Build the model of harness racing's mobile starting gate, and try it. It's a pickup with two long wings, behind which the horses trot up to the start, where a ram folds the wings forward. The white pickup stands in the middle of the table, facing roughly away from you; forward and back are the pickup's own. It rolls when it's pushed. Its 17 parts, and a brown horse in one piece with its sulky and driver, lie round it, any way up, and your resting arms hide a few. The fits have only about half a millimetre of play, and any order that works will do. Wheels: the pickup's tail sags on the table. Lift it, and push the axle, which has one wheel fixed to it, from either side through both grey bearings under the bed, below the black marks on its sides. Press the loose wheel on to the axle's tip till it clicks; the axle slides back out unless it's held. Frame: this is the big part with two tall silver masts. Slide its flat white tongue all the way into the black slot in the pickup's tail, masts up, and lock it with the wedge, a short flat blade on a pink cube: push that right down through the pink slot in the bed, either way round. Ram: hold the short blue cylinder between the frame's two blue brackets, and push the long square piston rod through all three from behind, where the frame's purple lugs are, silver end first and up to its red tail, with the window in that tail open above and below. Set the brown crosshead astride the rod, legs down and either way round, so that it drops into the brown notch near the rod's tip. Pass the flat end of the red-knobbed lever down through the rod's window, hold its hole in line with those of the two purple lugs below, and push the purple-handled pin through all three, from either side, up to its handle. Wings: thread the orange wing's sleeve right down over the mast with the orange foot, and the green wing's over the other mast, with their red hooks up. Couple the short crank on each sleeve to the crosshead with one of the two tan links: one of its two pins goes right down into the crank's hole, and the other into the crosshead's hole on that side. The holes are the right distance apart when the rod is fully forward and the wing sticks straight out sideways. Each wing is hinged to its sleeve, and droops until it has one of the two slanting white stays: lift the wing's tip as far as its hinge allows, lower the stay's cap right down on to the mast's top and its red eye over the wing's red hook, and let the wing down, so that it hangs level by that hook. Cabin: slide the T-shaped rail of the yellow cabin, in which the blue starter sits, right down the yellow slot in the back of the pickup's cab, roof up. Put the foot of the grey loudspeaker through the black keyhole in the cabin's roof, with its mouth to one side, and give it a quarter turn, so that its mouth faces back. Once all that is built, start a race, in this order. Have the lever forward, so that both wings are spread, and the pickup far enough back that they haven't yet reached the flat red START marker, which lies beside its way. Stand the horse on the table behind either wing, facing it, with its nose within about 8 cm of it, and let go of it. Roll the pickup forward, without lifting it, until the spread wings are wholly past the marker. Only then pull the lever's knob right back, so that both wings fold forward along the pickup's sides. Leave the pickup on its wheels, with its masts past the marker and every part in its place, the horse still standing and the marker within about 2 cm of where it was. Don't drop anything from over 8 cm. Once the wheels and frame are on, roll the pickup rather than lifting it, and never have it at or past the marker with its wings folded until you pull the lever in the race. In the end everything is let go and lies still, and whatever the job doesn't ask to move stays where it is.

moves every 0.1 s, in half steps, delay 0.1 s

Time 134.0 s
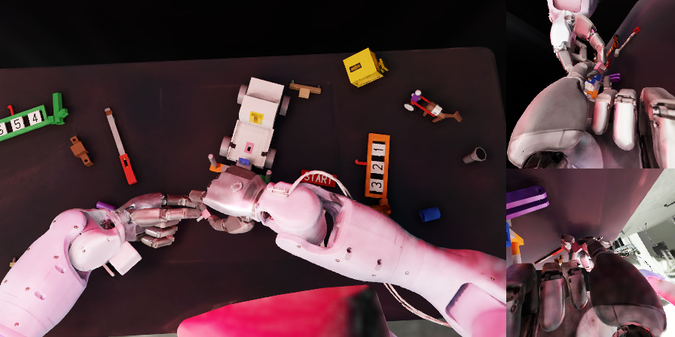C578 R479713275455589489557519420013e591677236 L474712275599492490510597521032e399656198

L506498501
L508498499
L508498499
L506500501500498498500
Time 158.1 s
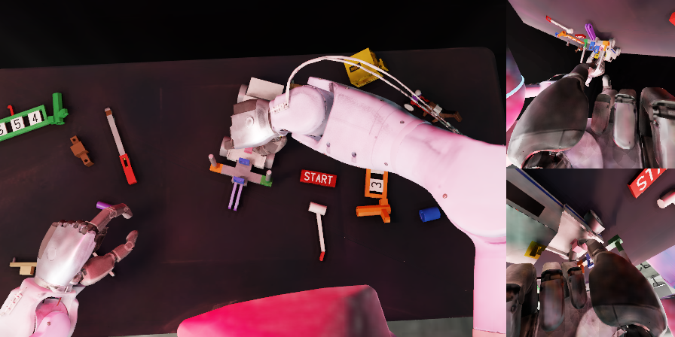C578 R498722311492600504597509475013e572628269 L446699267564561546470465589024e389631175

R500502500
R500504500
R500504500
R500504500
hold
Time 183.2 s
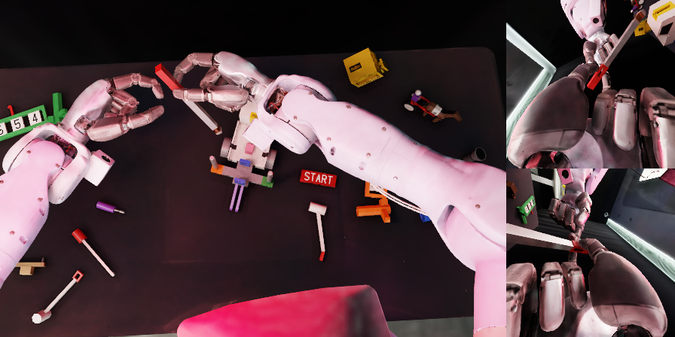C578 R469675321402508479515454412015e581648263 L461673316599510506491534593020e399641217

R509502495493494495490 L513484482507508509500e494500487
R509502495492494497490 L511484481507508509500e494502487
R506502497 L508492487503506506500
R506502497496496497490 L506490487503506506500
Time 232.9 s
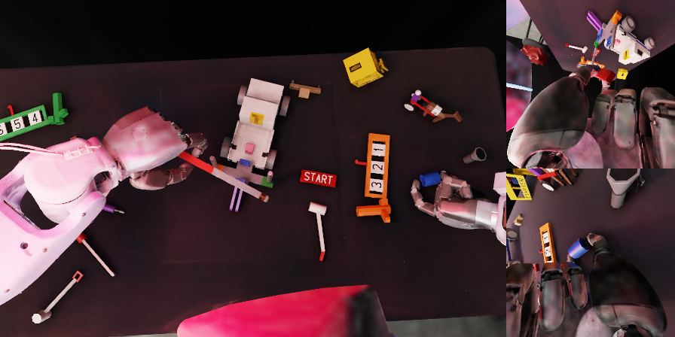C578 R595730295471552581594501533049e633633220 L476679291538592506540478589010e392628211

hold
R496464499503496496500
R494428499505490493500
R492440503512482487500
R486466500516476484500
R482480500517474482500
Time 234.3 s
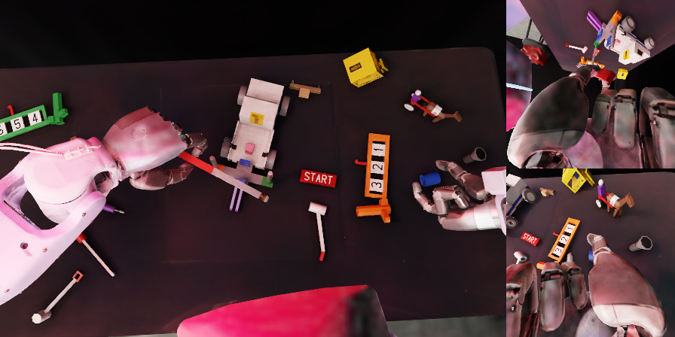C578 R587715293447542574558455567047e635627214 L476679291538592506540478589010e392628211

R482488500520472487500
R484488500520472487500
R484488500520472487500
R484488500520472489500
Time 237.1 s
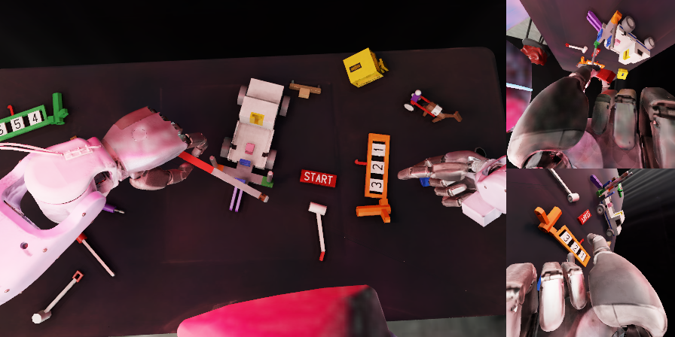C578 R577715290417554486450417476047e632623225 L476679291538592506540478589010e392628211

R500500498514470488500
R500500498514468488500
R500500500516468488500
R502500500514470488500
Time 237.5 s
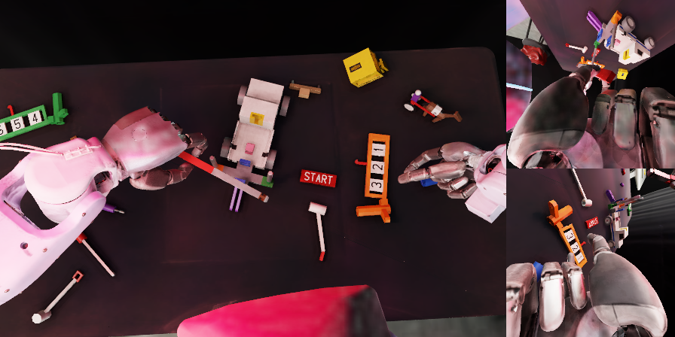C578 R578715290428564474450426454047e631622227 L476679291538592506540478589010e392628211

R502500498514468488500
R504500501514468486500
R504502501512470483500e492484515
R504502501512470483500e492484515
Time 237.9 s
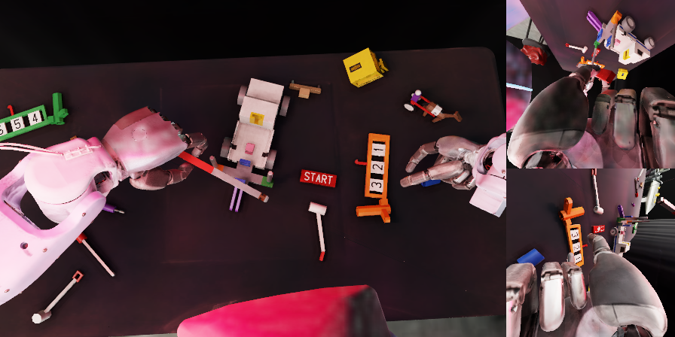C578 R580715290443575466456437436047e630621229 L476679291538592506540478589010e392628211

R506500501514468486500
R506502499514468486500
R506502499514470484500
R506502499513472482500
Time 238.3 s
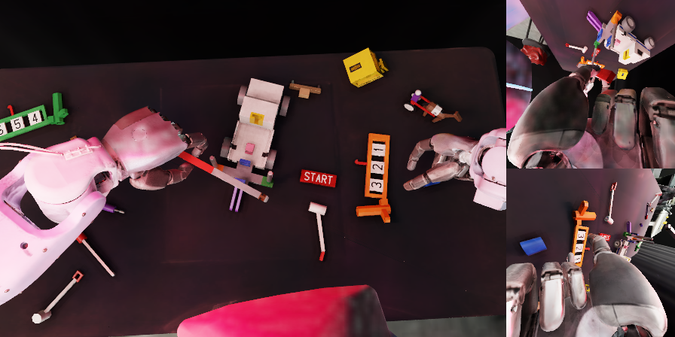C578 R581716291461584463466450420047e629619231 L476679291538592506540478589010e392628211

R508502501513472482500
R510502501515472482500
R510502499515472480500
R510502501513472480500
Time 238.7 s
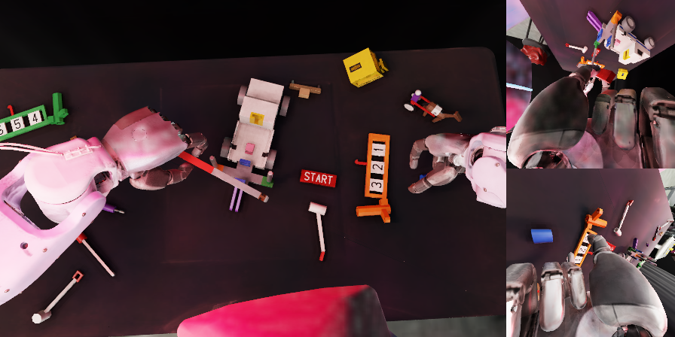C578 R584716291481592467479463410047e629618231 L476679291538592506540478589010e392628211

R510502501513474480500
R510502499515474480500
R510502501515474480500
R510504501515474478500
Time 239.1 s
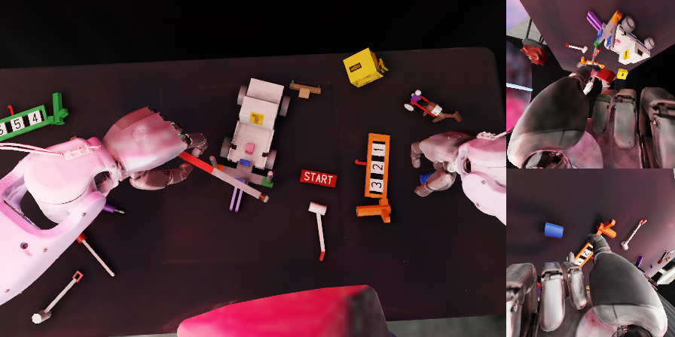C578 R586717292502597475493475403047e629617231 L476679291538592506540478589010e392628211

R512504502515476478500
R512504502515478476500
R512502502515478476500
R506500501510488487500
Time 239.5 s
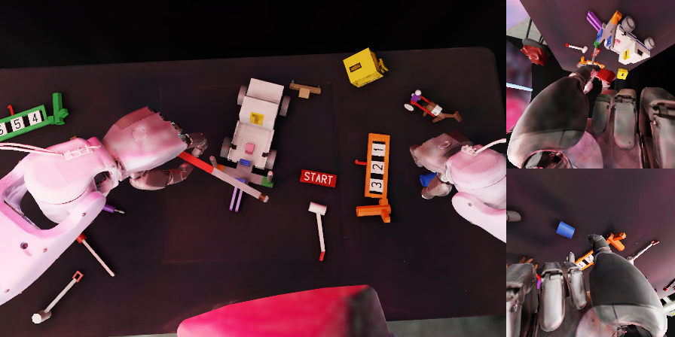C578 R589717292523597489508487401047e629616232 L476679291538592506540478589010e392628211

R506502501510490487500
R510502501512484483500
R508502499510486485500
R506504501508490489500
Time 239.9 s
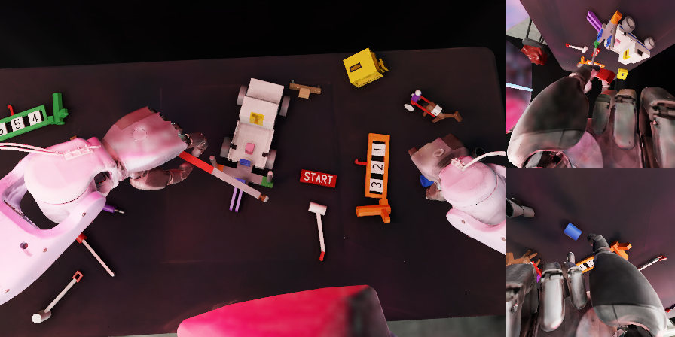C578 R591718293534594499517493402047e629616232 L476679291538592506540478589010e392628211

R506504501508492489500
R506504501508492489500
R504504501505492491500
R504504501505492493500
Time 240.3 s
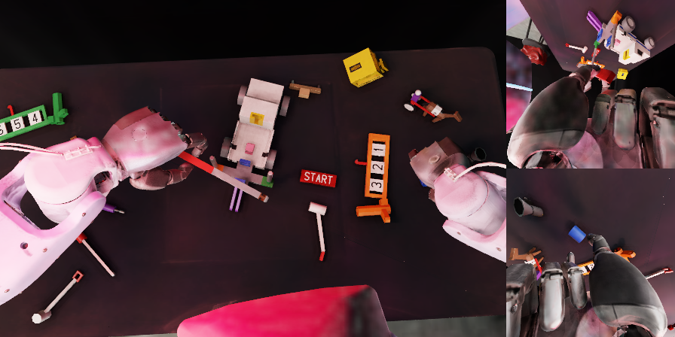C578 R592718293541591507523497403047e628616233 L476679291538592506540478589010e392628211

R502502500505496495500
R502504500e505512493
R502506500502498498500e505514493
R504506499503496496500
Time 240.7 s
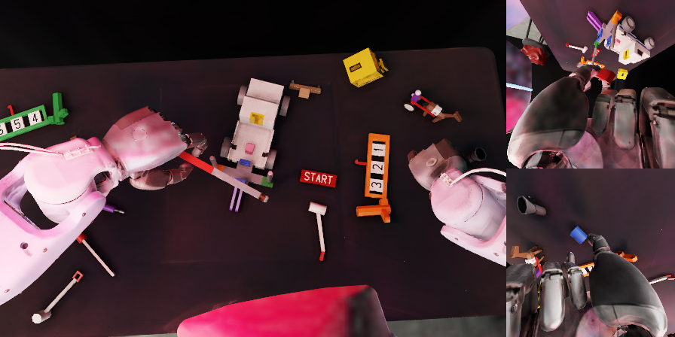C578 R593719293544589510526498403047e628617233 L476679291538592506540478589010e392628211

R504506501
R504506501503498496500
R502506500
R502506500503498496500e503512494
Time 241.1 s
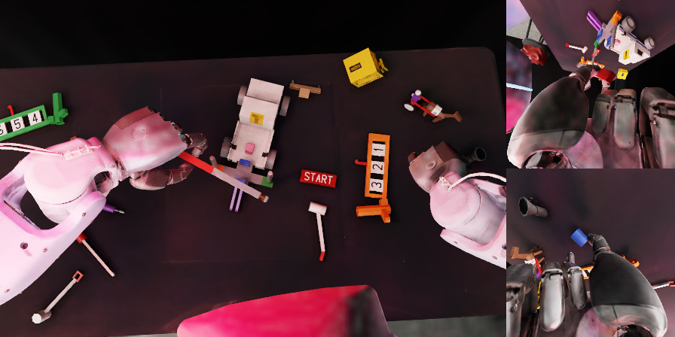C578 R593721293546588513528499404047e628618233 L476679291538592506540478589010e392628211

R502504502e505514491
hold
hold
hold
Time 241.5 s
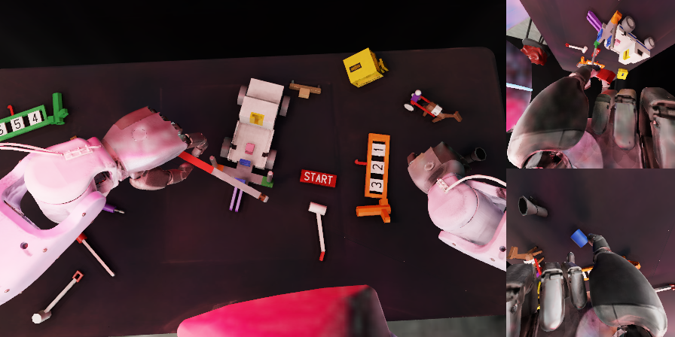C578 R594722293547587514528500404047e628620233 L476679291538592506540478589010e392628211

hold
R502502500
R502506500
R502508500
R502506500
R502506500
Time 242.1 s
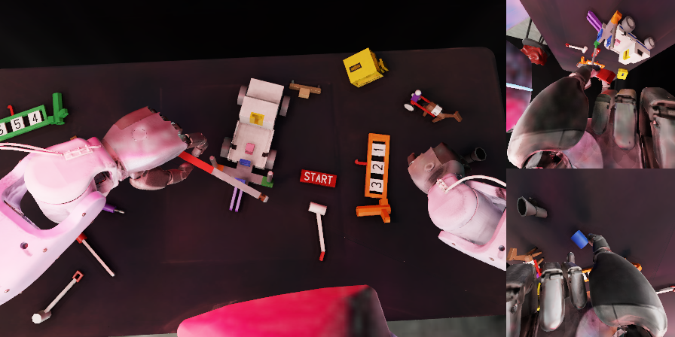C578 R594723293547587514528500404047e628620233 L476679291538592506540478589010e392628211

R500506500e505512493
R500506500e505514491
R504508501
R502508500
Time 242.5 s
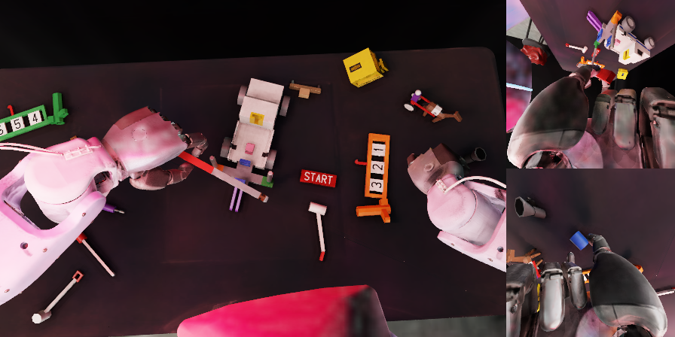C578 R595724293547587514528500404047e629622232 L476679291538592506540478589010e392628211

R500506500
R502506502
R502506502
R500506500e503512492
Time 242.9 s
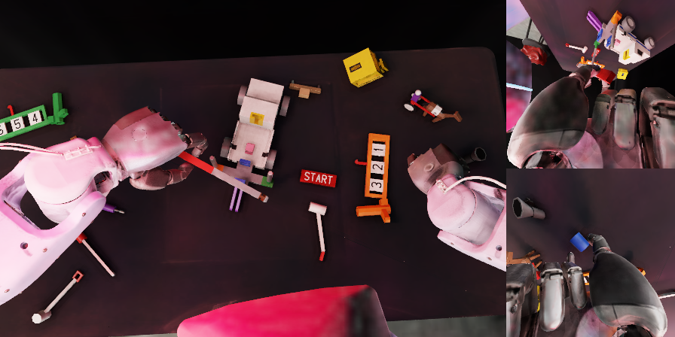C578 R595725294547587514528500404047e628623233 L476679291538592506540478589010e392628211

R500508500e505512491
R504508499
R502506500500498500500
R500506500
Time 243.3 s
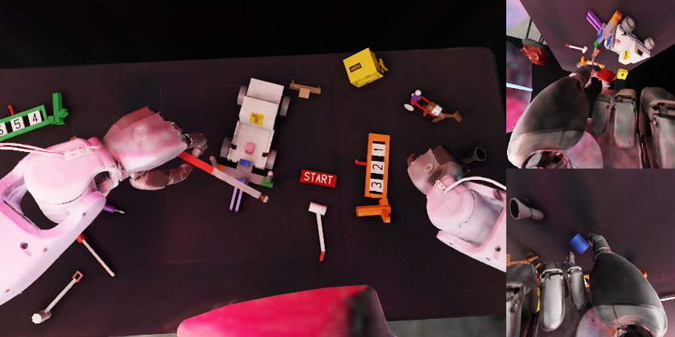C578 R595727294547587514529500404047e629624232 L476679291538592506540478589010e392628211

R500508500
R502508500
R502506500
R502506500
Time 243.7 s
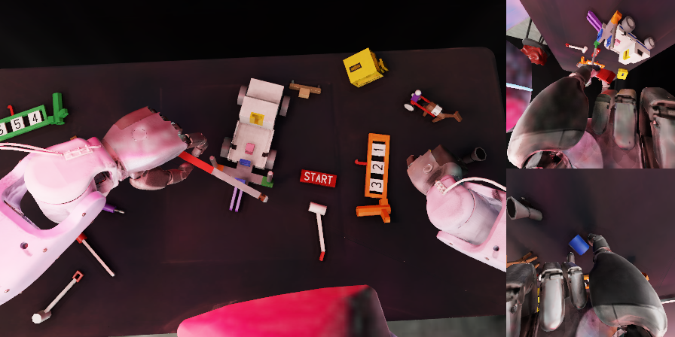C578 R596728294547587514529500404047e628625233 L476679291538592506540478589010e392628211

R500506500e503512492
R500508500e503514492
R504508501
R502506502
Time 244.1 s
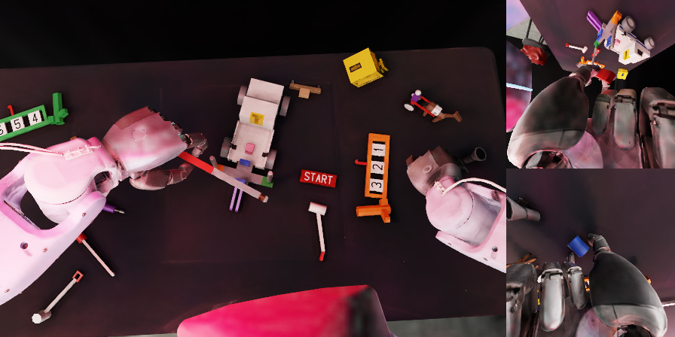C578 R596730294547587514529500404047e629627232 L476679291538592506540478589010e392628211

R500504500500500502488
R500504500500500502488
hold
R500502500
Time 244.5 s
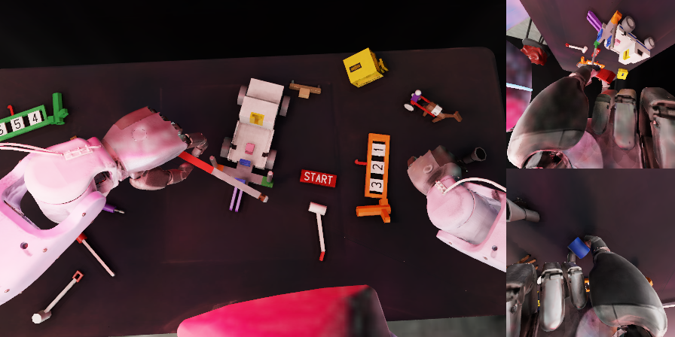C578 R596730294547587514529500404034e628627232 L476679291538592506540478589010e392628211

R500504500
R500504500
Re503510492
Re503510492
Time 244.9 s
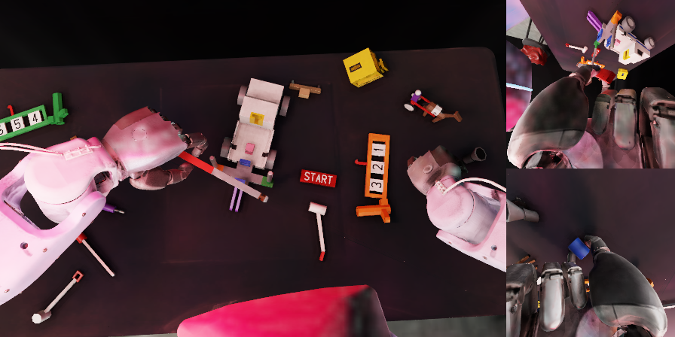C578 R596731294546587514529500404034e628627232 L476679291538592506540478589010e392628211

hold
hold
hold
R498500500500500500466
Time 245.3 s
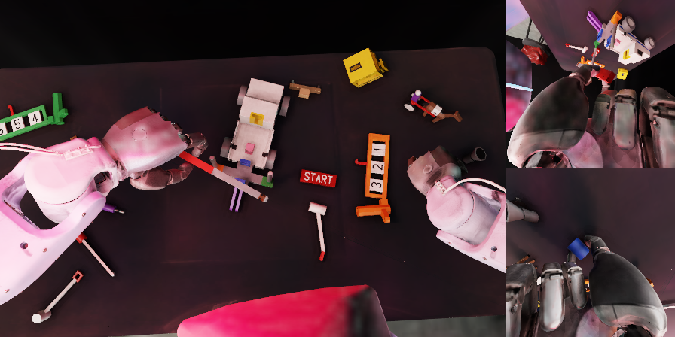C578 R597731294546587514529500404034e629628232 L476679291538592506540478589010e392628211

R498500500500500500466
R500500500500500500479
R500500500500500500479
R500500500500500500479
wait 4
R496488501 L500502498497498496492
R492478503 L501504496495496493492
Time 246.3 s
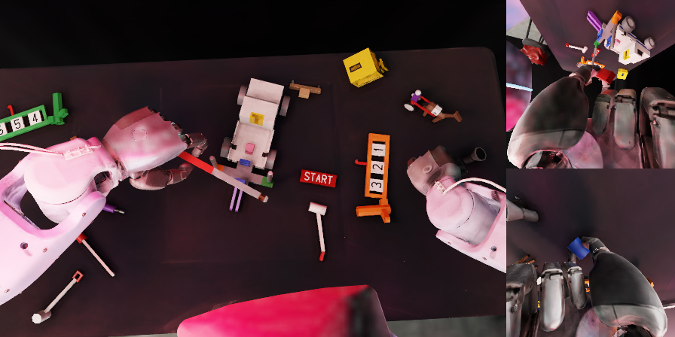C578 R596731294546587514529500404024e629628231 L476679291538592505539478589010e392628211

R492474503500498500490 L501506494495496493492
R492474503 L501506494495498493492
R492472503 L501506494495498491492
R492472503500498502490 L501506494493498491492
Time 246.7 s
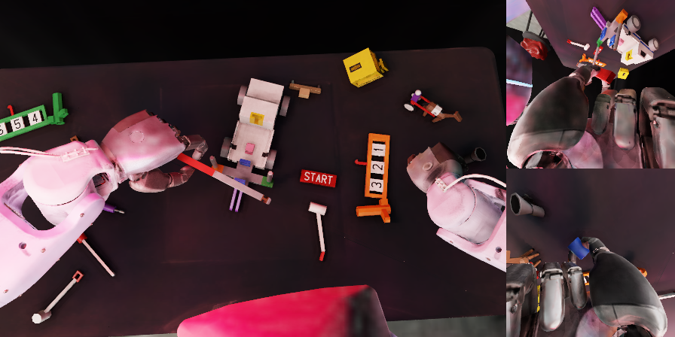C578 R594725294547587514530500405024e630627230 L476680289543590503536480591010e392629210

R494480503 L501504496495498495492
R487484504502496500490 L501504496497498496492
R481484506 L501506494495496493492
R479484507500496500490 L501506494493496491492
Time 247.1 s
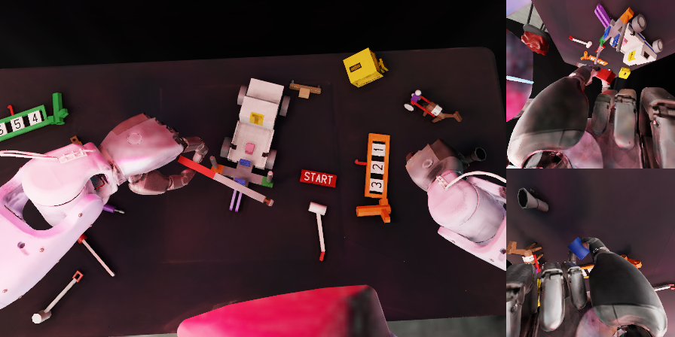C578 R592721295546588516532500405024e631626228 L476681288547588500534482592010e392629209

R477482507500496500490 L501506494493498491492
R477482505500496502490e500506498 L501506494495498493492
R479482505500496502490e500508498 L501506494495496493492
R483488504 L501504494495496493492
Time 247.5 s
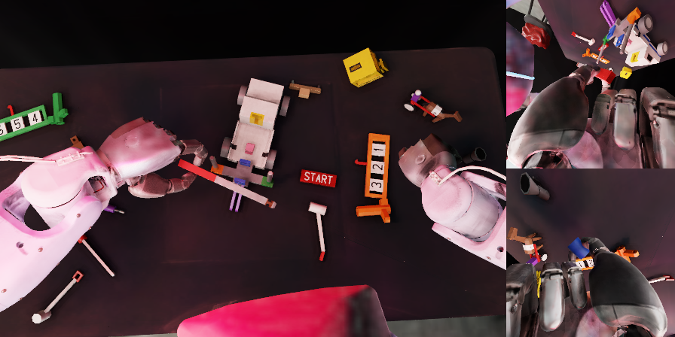C578 R587717297545588517535500406024e630626229 L477682287552585497531484594010e392630209

R481488506500496500490 L501504494495498493492
R479484505500494500490 L501504494495498493492
R477484507 L501506494495496493492
R477484507502496500490 L501506494495496493492
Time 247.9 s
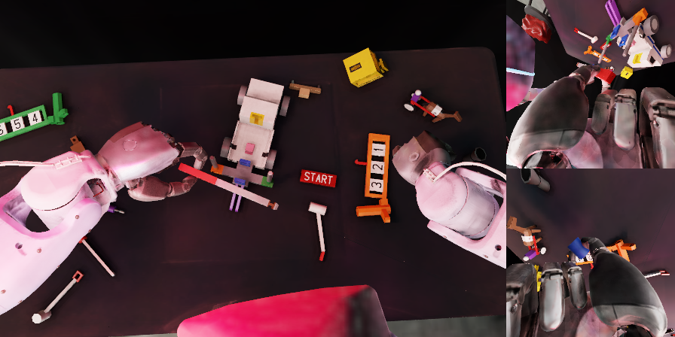C578 R583714297544588518537500407024e630626230 L477682286557582495528486595010e392631208

R477484507502494502490 L501506494495496493492
R477484507 L501506494493498493492
R481486506500496500490 L501504496495498493492
R481486506 L501504494495498493492
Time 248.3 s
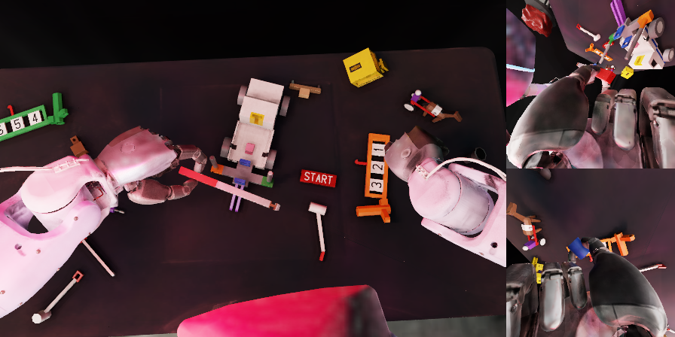C578 R579711299543588519540501408024e629625232 L477683285561579493525489596010e392631207

R479484505500494500490 L501506494495496493492
R477484505500494500490 L501506494495496493492
R477484505500496500490 L501506494493496493492
R475484507502496502490e497508504 L501506494493496493492
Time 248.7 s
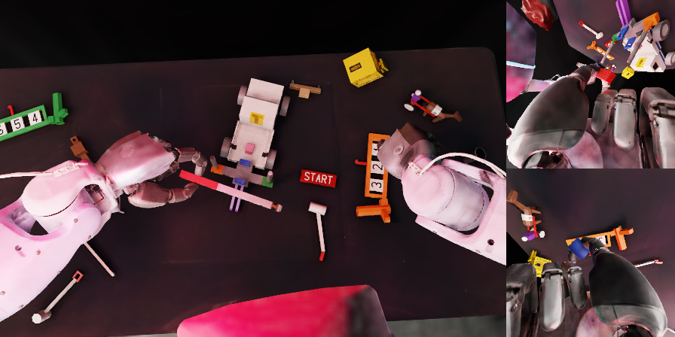C578 R574708300542588521543500410024e628625234 L477684284565576492522492597010e391632206

R475484507502494502490e497508504 L501506494495496493492
R484488502 L501504494495498493492
R481486504500496500490 L501504494495498493492
R477484505 L501506494495496493492
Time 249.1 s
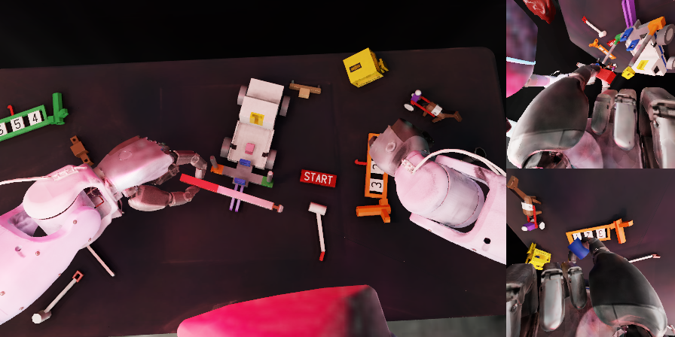C578 R570705301541588523546501411024e627625235 L477685282569572490519495598010e391632206

R475484505500496500490 L501506494493496493492
R477484505500494500490 L501506494493496493492
R477484505500494500490 L501506494495496493492
R477484505500496500490 L501504494495496493492
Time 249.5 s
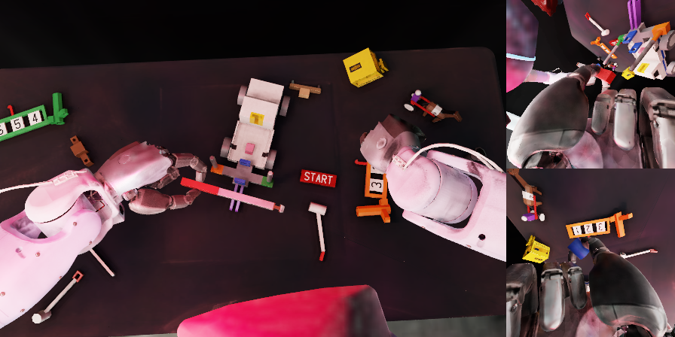C578 R565702302540588524549501413024e625624238 L478687281572568489516499599010e391633205

R479486503500496502490 L503504494495498495492
R479486503500496502490 L503504494495498495492
R477484503500494500490 L501504494493496493492
R477484503 L501506494493496493492
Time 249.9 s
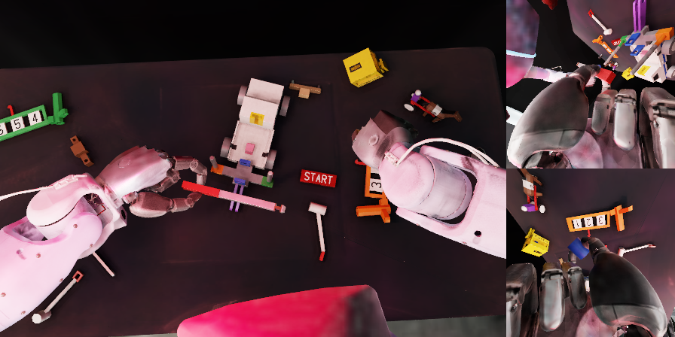C578 R561699303539589525552501415024e624624240 L478687280575564488514502599010e391634204

R477484505500496500490 L501506494493496493492
R475484505500494502490 L501506494493496493492
R477484503502494502490e495506507 L501506494495496493492
R481486504e495506505 L501504494495496495492
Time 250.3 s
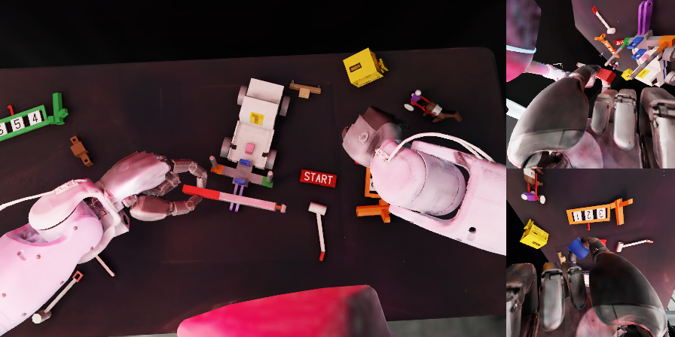C578 R556695304537589527555502417024e622623242 L478688279579560487511507599010e391634204

R482488502500496500490 L501504494495496495492
R477486503500494500490 L501506494495496495492
R477484503 L501506494493496493492
R477484503500496500490 L501506494493494493492
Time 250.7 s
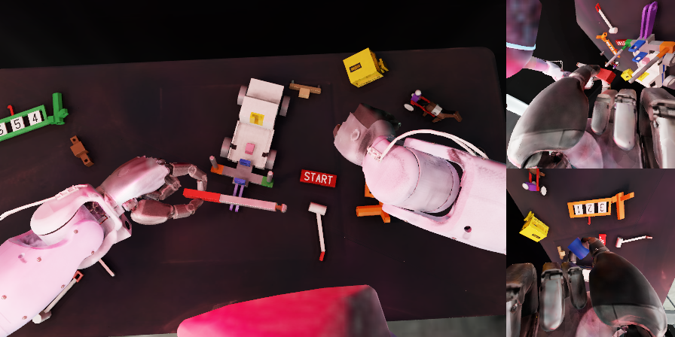C578 R551692304536589528558502418024e621623244 L478689278582556487508511599010e391635203

R475484505500494500490 L501506494493494495492
R475484503500494500490 L501506494493496495492
R482486502 L501504494495498495492
R482486502500496500490 L501504494495496495492
